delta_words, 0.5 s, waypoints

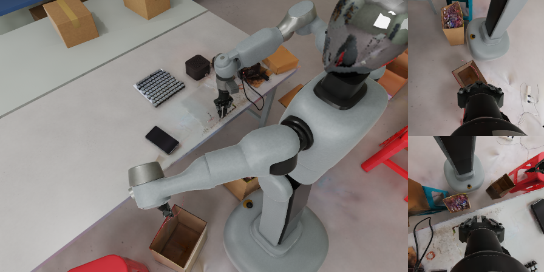R 91 1059 862, -2 99 -13, -91 -7 -41, 16. L -142 1258 430, 29 95 -5, 46 -19 -87, 0. Camera 1105, 0 82 57, 100 0 0

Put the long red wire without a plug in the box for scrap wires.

R left 53 down 20 away 38 tipaway 8 ccw 7 tipright 1 open 1 L right 9 down 148 near 15 tipaway 1 ccw 10 tipleft 8 close 1
